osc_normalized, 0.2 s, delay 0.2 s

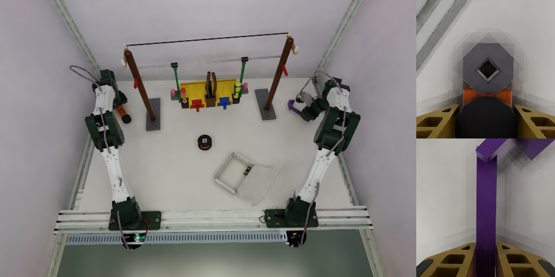R 475 -450 29, 25 27 -93, 72 -69 -1, 13. L 570 477 14, 32 23 -92, 59 -81 0, 42. Camera -172 10 950, 50 0 -87, -1 -100 -1

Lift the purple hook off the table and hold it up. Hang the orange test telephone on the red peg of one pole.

[-0.043, 0.032, 0.073, 0.032, -0.004, -0.013, 1.00, -0.080, -0.038, 0.103, 0.005, -0.013, 0.010, 1.00]
